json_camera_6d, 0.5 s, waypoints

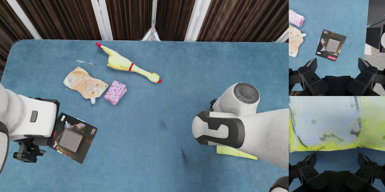R 281 109 881, 1 36 93, -4 93 -36, 85. L -260 100 554, -2 35 94, -4 93 -35, 85. Camera 874, 1 -36 -93
{"right": {"position": [0.281, 0.109, 0.881], "rotation": [0.999, 0.032, -0.024, -0.039, 0.933, -0.358], "gripper": 0.085}, "left": {"position": [-0.260, 0.100, 0.554], "rotation": [0.999, 0.048, 0.005, -0.043, 0.934, -0.354], "gripper": 0.085}}

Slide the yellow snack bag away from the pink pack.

{"right": {"position": [0.362, 0.123, 0.877], "rotation": [0.955, 0.278, -0.104, -0.297, 0.887, -0.353], "gripper": 0.085}, "left": {"position": [-0.260, 0.100, 0.554], "rotation": [0.999, 0.048, 0.005, -0.043, 0.934, -0.354], "gripper": 0.085}}
